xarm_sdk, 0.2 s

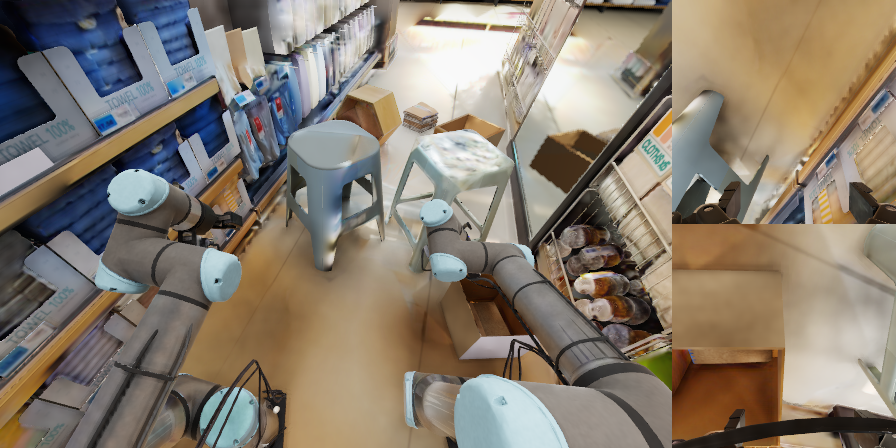R 373 -382 245, 4 -61 -80, 100 2 3, 88. L 392 356 427, 51 -5 -86, -4 100 -8, 87. Camera -111 67 969, 68 -3 -73, -4 -100 -1
right.set_servo_cartesian([372.9, -382.0, 245.4, 177.6, 37.3, 89.8])
right.set_gripper_position(850)
left.set_servo_cartesian([391.6, 356.2, 427.2, -174.8, 30.6, -174.9])
left.set_gripper_position(845)

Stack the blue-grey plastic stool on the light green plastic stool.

right.set_servo_cartesian([386.8, -363.3, 255.6, 171.6, 35.4, 88.3])
right.set_gripper_position(847)
left.set_servo_cartesian([407.2, 347.3, 415.0, -169.6, 31.5, -170.2])
